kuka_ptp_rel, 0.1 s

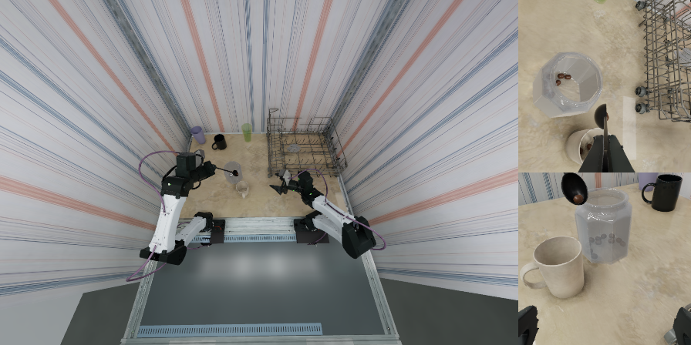R joints 26 53 18 15 -37 -12, 220 -87 178, 42 86 -28, 90 -44 -1, 80. L joints -11 49 69 -60 12 -33, 230 224 315, 69 -33 -64, 7 -85 52, 3. Camera -167 -2 954, 49 0 -87, -1 -100 -1

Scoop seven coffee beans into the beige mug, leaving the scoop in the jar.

R: GRIP(80.4)
L: PTP_REL {A1 -3.98, A2 -1.01, A3 -2.42, A4 1.01, A5 -4.01, A6 -1.46}
L: GRIP(0.0)
